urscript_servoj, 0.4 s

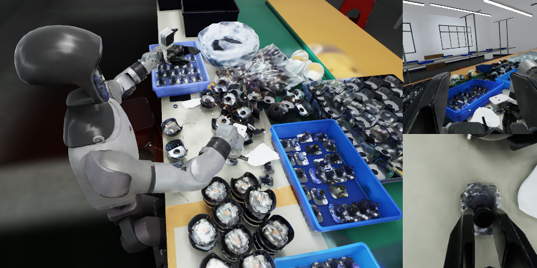R joints -74 -14 48 41 36 67 23, 360 -13 26, 23 30 -93, 77 -64 -1, 15. L joints -22 59 22 22 -64 4 -78, 297 242 290, 50 -81 30, -82 -56 -13, 56. Camera 105 -407 697, 21 61 -77, 94 -33 0
servoj([-1.2950, -0.2518, 0.8292, 0.7086, 0.6236, 1.1677, 0.3928]) # right
rq_move(207) # right
servoj([-0.3792, 1.0241, 0.3786, 0.3875, -1.1111, 0.0729, -1.3644]) # left
rq_move(80) # left

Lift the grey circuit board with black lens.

servoj([-1.3363, -0.2269, 0.7938, 0.6897, 0.6346, 1.2363, 0.3604]) # right
rq_move(236) # right
rq_move(78) # left
